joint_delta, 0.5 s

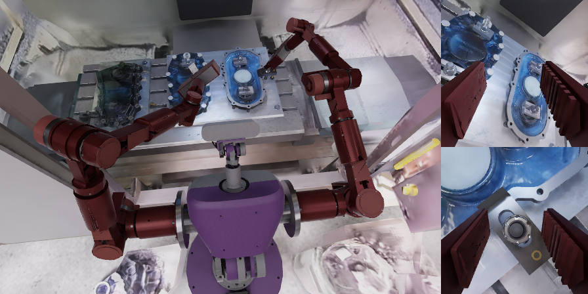R joints 58 96 -85 -30 20 -59 128, 777 -275 137, 29 37 -88, 78 -63 0, 39. L joints 75 -99 -118 -101 -77 22 -148, 578 67 333, 85 -9 -52, 21 -84 50, 41. Camera -166 48 1099, 45 -3 -89, -10 -99 -2

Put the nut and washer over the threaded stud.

R519501496509500477511499 L500500500500500500500499
